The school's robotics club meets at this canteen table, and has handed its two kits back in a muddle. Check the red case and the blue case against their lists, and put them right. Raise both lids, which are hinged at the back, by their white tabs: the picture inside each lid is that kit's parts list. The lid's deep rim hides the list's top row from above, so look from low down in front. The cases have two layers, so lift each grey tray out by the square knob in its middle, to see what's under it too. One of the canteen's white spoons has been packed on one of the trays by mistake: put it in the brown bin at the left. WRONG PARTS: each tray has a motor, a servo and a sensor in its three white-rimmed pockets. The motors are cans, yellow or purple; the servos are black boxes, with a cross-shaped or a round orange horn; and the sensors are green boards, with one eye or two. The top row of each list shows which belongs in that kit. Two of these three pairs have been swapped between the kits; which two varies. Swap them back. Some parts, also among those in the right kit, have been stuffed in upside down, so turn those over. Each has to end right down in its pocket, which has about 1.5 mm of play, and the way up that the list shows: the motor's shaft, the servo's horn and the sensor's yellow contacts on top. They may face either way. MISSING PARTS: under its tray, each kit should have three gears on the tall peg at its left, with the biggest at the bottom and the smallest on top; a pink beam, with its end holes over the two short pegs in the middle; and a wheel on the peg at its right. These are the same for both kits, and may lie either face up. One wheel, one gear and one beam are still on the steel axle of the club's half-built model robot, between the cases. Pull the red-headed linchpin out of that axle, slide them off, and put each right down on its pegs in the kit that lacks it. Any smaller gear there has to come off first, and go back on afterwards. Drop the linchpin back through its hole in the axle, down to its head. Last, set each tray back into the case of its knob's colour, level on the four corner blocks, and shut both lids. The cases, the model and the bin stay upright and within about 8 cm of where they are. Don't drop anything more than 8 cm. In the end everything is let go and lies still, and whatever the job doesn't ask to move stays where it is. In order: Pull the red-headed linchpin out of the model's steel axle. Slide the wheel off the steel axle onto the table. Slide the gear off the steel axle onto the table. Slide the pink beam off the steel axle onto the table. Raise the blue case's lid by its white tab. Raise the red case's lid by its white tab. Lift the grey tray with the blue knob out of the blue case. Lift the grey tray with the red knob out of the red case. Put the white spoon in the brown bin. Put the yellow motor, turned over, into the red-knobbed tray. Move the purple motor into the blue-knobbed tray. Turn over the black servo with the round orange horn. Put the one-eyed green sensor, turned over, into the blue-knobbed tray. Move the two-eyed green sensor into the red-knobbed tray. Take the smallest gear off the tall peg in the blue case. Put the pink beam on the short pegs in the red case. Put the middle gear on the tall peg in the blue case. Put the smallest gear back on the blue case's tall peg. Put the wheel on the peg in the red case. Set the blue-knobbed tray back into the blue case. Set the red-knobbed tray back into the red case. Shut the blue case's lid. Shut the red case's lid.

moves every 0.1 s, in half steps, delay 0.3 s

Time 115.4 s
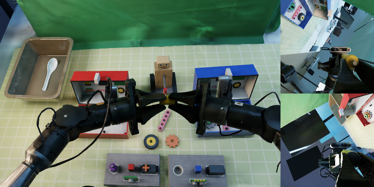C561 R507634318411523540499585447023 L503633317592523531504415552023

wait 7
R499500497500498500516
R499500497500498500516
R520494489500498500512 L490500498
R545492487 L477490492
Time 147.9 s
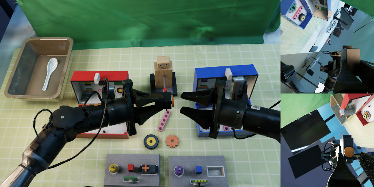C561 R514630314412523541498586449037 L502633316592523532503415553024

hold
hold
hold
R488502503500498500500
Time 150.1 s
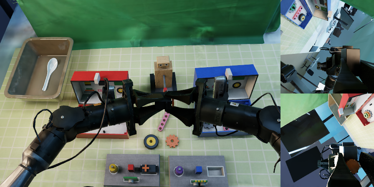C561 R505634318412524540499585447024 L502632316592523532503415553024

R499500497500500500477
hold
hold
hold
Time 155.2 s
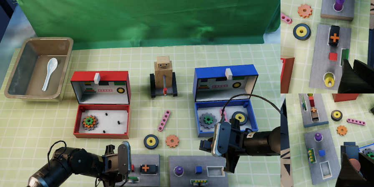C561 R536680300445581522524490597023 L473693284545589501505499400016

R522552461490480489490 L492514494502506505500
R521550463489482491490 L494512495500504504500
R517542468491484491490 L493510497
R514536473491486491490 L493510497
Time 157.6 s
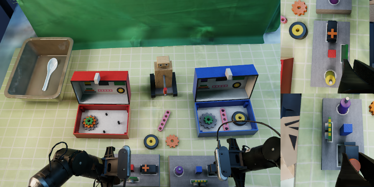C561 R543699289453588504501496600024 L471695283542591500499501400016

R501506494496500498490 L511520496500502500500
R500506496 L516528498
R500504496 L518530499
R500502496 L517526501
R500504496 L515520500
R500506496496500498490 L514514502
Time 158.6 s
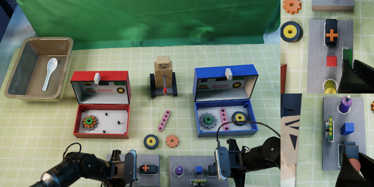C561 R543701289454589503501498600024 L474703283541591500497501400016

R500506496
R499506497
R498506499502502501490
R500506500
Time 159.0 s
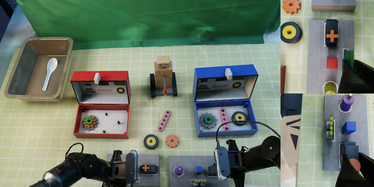C561 R543702288454589500501500600024 L475703282541591500497501400016

hold
hold
hold
hold
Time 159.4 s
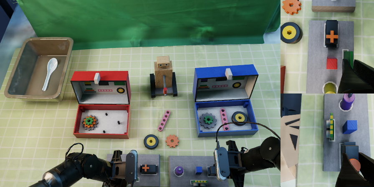C561 R543703288454589501502500600024 L475703282542591500497501400016

R499508502
R499518502
R499516502
R497510501
R498504499500498500514
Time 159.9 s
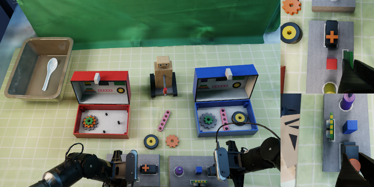C561 R543704288454589501502499600024 L475703282542591500497501400016

R498502499500498500511
R498500499500498500508
hold
hold
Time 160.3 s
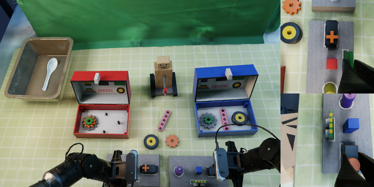C561 R543705288453588502502499600034 L475703282542591500497501400016

hold
R511482500
R522462501
R525440502499504502500 L500500500500502500485
R527426503497508501500 L500500500500502500485
R509436510493522506500 L500480500
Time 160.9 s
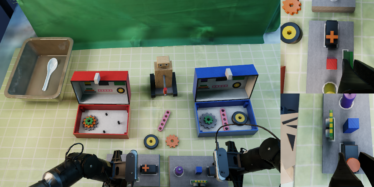C561 R544703289453588502502500600034 L475703282542591500498501400010

R490450517491532511500 L500460500
R479460521490540513500 L500438500
R475458526488542517500 L497426501
R472456529487544518500 L501430503496492498497
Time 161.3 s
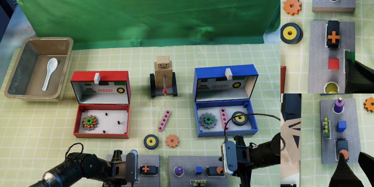C561 R546694291451587504515504599034 L475700283542591500497501400005

R470454528489542519500 L505440504493484497497
R469454526487542520500 L512456508486474492497
R469452526487542520500 L519466511483466488497
R471450526487542520495 L525468513481462485497
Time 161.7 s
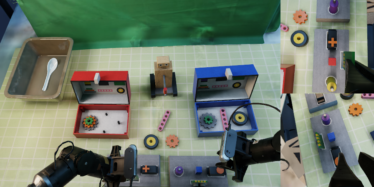C561 R542690295446583509535513593034 L477690283544590500500500400005

R471448526487540520495 L528464515480458482497
R472448529488540523500 L529462518478458481497
R472448529487540525500 L530464520476458480497
R473446527487538525500 L530462522476460480497
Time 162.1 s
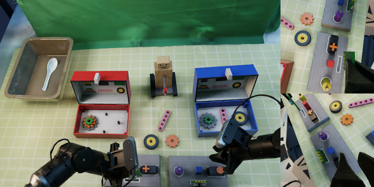C561 R538685299440579514554526580030 L480686284550587500519490402005

R474444528485538524500 L529462524476460480497
R475442526485536524500 L528462526474460480497
R475442526484536526500 L528464526473460481497
R474442524483536528495 L527462527473460481497
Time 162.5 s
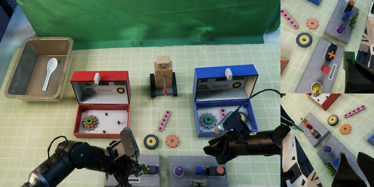C561 R533678303433572520566544561030 L485680287559580502540472412005

R474440524483536528500 L527462527474460480497
R475438522481534527500 L526460531472460479497
R477438522481532527500 L525460533472460479497
R478438521481532529500 L522458534472462479497
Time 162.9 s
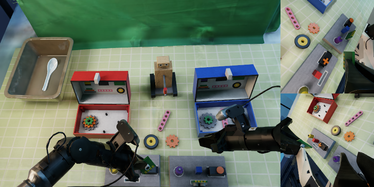C561 R530672306429566524569558543025 L489675289566575503552458425005

R478436519480530530500 L522458534472462479497
R477434516480530530500 L521458536473464477497
R478432514480528530500 L519456535471464476497
R479432513479526532500 L519456537471464476497
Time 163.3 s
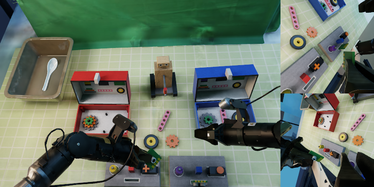C561 R526665309425559529565573521025 L493669293573568506559441445005

R481432513479526532500 L517454536470466478497
R480432511477524531495 L516454538470466478497
R481432509477524531495 L514454537469466475497
R481430509476522533500 L514454537469468475497
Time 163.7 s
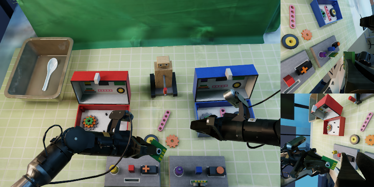C561 R523656311420550533552586497024 L497661298580559510559425471005

R483430508476522533500 L511452538469468475497
R484428506476520533500 L511450540469470475497
R485428504476518535500 L509450539468470473497
R486428502476518535500 L507452538468472473497
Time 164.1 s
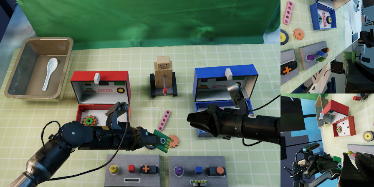C561 R519649313416542536535591476021 L499654302585551515552415495005

R484428502474516534500 L507452538468472473497
R485428500475514532500 L504450539468472473497
R487430499476512533500 L502448540467474472497
R493440497483510528500 L500450539467476472497
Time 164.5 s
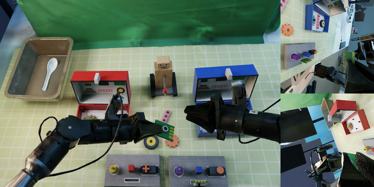C561 R517642314414534538517590460021 L500648306589542519540410515005

R495452496489506519500 L500454535470478474497
R498462495496504514500 L501464527479484479497
R498468495501502507500 L500470524481486483497
R498474495 L498474523485488485497
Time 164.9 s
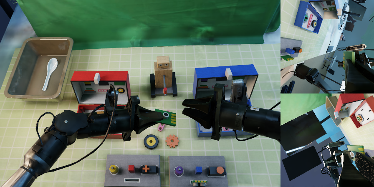C561 R516635315412526539502585447021 L501641311591533524523410536005

R499476493 L496476523486490487497
R501478494505502502500 L497476521488490488497
R501478494505502502500 L498480519491492490497
R502482496 L497480516491492490497
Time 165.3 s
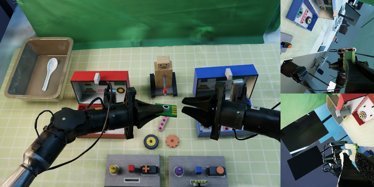C561 R515634314411525539499584445021 L501637314592527527512413547005

R501488498 L496480518491492490497
R500494500 L497482516493494492497
L498486514495496496497
L498490510
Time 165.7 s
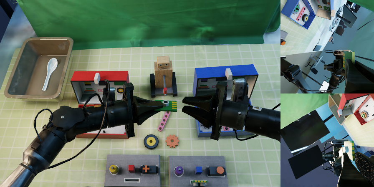C561 R515631314412523540498585447021 L501635315593524529506415552005

L499494508
L499496508
L499496508
L498498505
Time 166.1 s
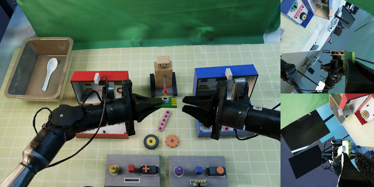C561 R515631314412523540498585447021 L501633316593523529504416554005

L498498504
hold
hold
hold
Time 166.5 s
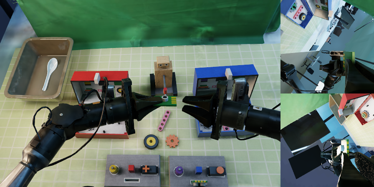C561 R515631314412523540498585447021 L501633317593523530503416554005

hold
R489502504
R482504507498498499500
R475506511
R476512514
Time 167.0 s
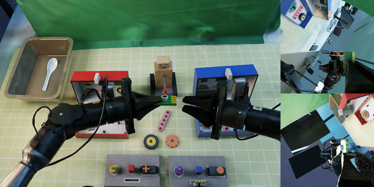C561 R514631314411523540498585447021 L501633317593523530503416554005

R479516517
R482516516
R487514514
R488514512
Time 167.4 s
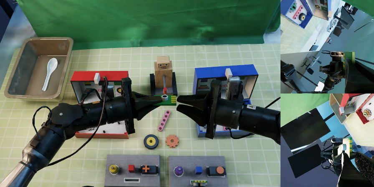C561 R511631315411523540498585447021 L501633317592523530503416554005

R485514513
R485514513
R489514510
R494514508
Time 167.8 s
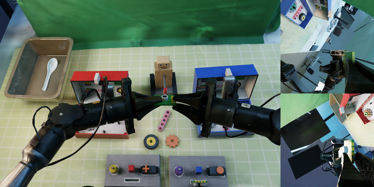C561 R509631316411523540498585447021 L501633317592523530503416554005

R497512507
R497512507
R497512507499500497480
R499514508499500497480
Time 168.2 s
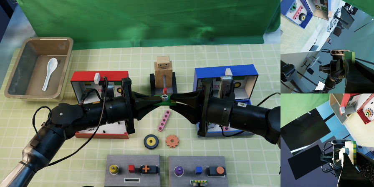C561 R508631316411523540498585447021 L501633317592523530503416554005

R499510506501500498494
R500506504
R501506503
R501506503
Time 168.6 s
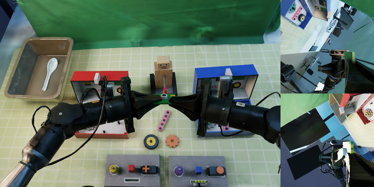C561 R507632317411523539499585447004 L500633318592523531503415553005

R502506501
R500504500
R500504500
R500504500
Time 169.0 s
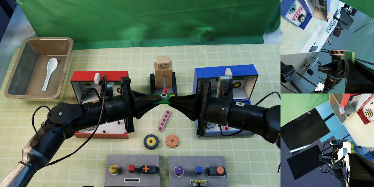C561 R507632317411523539499585447004 L500633318592523531503415553005

R500504500
R500504500
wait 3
L501500498501500498516
L501500498501500498516
R511498496 L501500498500500500511
R520492489
R522494490507498494497 L479492493
R517492486513494490497 L458488486502500501500
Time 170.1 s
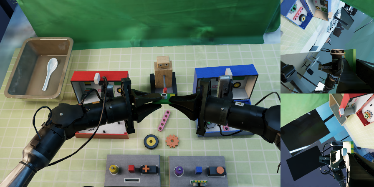C561 R508633318412524541499585448004 L501633318592523531503416554019

R516494483523490484497 L465502476513510506500
R518494484529490478497 L483520468521522512500
R522498486536488474497 L504536467530530516500
R524498486537488471497 L515542467534532517500
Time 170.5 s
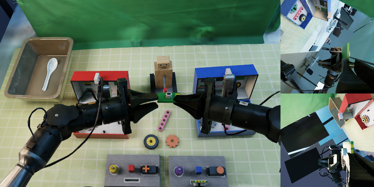C561 R511635319413527542503587451004 L497632316592523531503415553019

R525502487538486469497 L519548471535532520500
R527504488536486468497 L520552474535532520500
R529504489536486468497 L523554473535534520500
R530504487536484468497 L522552470533534519500
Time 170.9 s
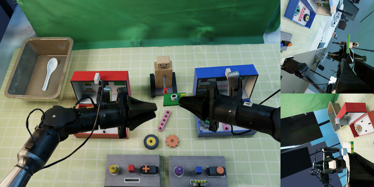C561 R515638319416533543520593468004 L498637311595526520518408535019

R530506487534484467497 L522552470533534519500
R530510487533484466497 L521552472533534519500
R533512486531484466497 L521552472535534520500
R534514487531482466497 L522550475535534520500
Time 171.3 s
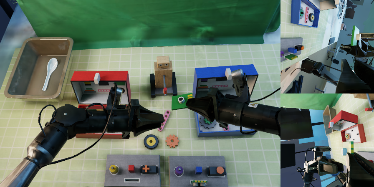C561 R520641319420541545540591487004 L502645307594533508532406513019

R537518486529482465497 L522548475536534518500
R538522484528482462497 L521546479536534518500
R539524482526480461497 L520546480536532518500
R541528481523480462497 L521546483538532519500
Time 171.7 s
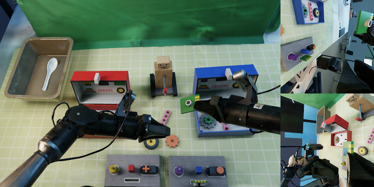C561 R526645319426549546557582506004 L506653302591542497541410489019

R542530479522478461497 L522546486538530517500
R544530480522478461497 L521546487538530517500
R545530478520478461497 L521546487538530517500
R546532477517478462497 L523546488538530517500
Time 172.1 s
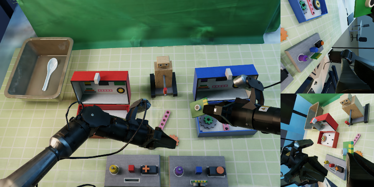C561 R533651318433558546572566522004 L509661297585552487545418465019

R548534476515476461497 L522544490538530517500
R549536474513476460497 L522544490538528517500
R550536472513474462497 L522544490538528517500
R551536470511474461497 L522546490538528517500
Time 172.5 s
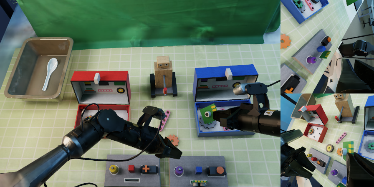C561 R540657317441567545581546538004 L513668293577562483543431442019

R551538468508472462497 L523544493538530517500
R553538465506472461497 L523544493539530515500
R554538463504472462497 L523544493539530515500
R555538461502472461497 L524544491539530515500
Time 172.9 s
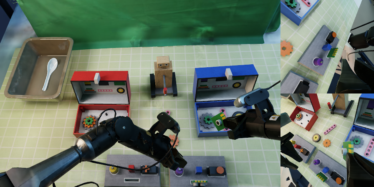C561 R548664313451577541582525552004 L516676289567572482536447423019

R554538458500472465497 L526542492539530515500
R550536457497472468497 L525540494539528515500
R533522466496480479497 L517526501529518509500
R523514473496486485497 L519524502527518508500
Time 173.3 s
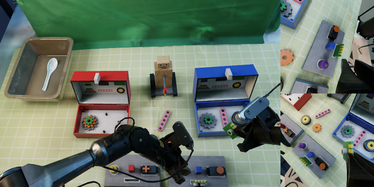C561 R558673308463586535574505567004 L520685284556582486522469408019

R519508478498492490497 L520524500526518510500
R513506480497494492497 L520522500523516508500
R507502484498496495497 L519520502521512507500
R504498486 L517516506520510505500
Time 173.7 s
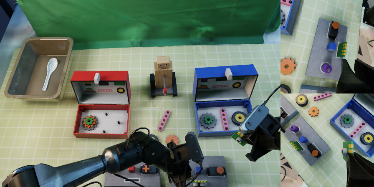C561 R562676306467589532569499573004 L522689282550586490512482402019

R503496488 L517514506518510504500
R500494489 L515512505516508503500
R500494489 L515508507514506502500
R500494489 L515508507514506502500
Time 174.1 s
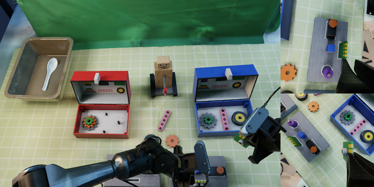C561 R562677305469590531567498574004 L524693280544590494503492400019

R501496492 L517506506515508500500
R501498494 L515504507512506499500
L514500508508502497500
L510498511505500498500
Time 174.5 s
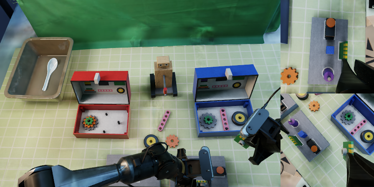C561 R562676304469590530566498575004 L524695280541591497498498400019

L510496511505498498500
L510496511
L509496509
L507496508
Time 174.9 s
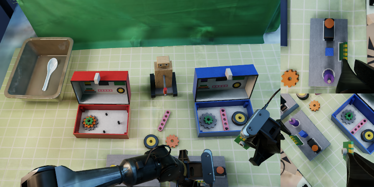C561 R562676303469590530567498574004 L525696280541591498497500400019

L505498504
L503498503
hold
hold
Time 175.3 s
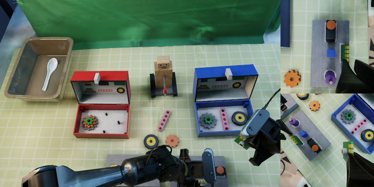C561 R562676303469590530567498574004 L526695281541591500498501400019

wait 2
L505510498
L510520498
L512524497
L512524497
L510520498
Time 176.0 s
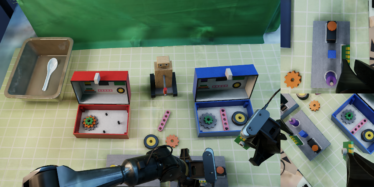C561 R562676303469590530567498574004 L527697281541591500497501400019

L508518497
L505512498
L505512498
L506514496
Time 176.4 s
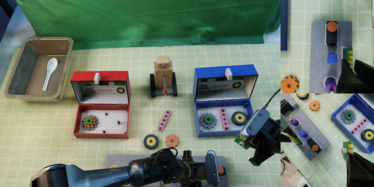C561 R562676303469590530567498574004 L529700281541591501497502400019

L508514497
L506510496
L503504497
hold
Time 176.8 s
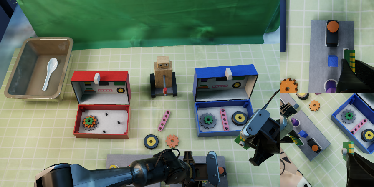C561 R562676303469590530567498574004 L529703281541591501497502400019

hold
hold
hold
hold
hold
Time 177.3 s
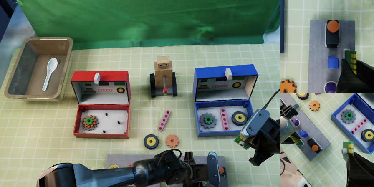C561 R562676303469590530567498574004 L530703280541591501498502400019

hold
hold
L500500500500500500481
L500500500500500500481
